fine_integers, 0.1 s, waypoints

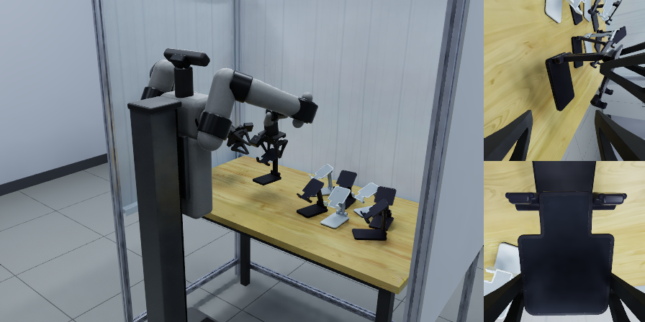R 444 -26 178, 17 -1 -99, 13 99 1, 67. L 451 118 167, 1 -88 -48, -24 -47 85, 55. Camera -1053 -1133 821, 71 61 -34, 65 -76 0
44437,-2607,17764,1927,29676,50,6709,45076,11832,16712,20631,-2411,1579,5529

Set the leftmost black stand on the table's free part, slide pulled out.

44590,-1615,18685,1325,29545,114,5176,44878,10846,15230,19475,-1687,1450,5567
